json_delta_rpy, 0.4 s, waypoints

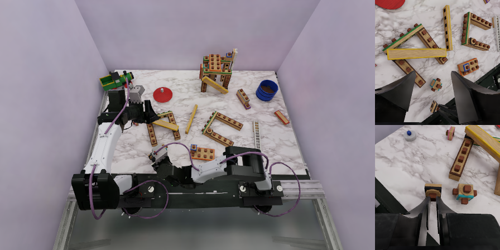R 132 203 79, 71 64 -30, 65 -75 -5, 13. L 297 216 199, 59 -55 -58, -37 -83 41, 66. Camera -161 69 939, 48 -3 -87, -1 -100 2

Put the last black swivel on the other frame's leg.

{"right": {"position": {"x": -26.8, "y": -180.4, "z": 38.2}, "rotation": {"roll": -18.5, "pitch": 14.5, "yaw": -16.4}, "grip": 0.00}, "left": {"position": {"x": -0.1, "y": 0.1, "z": -0.3}, "grip": 0.75}}
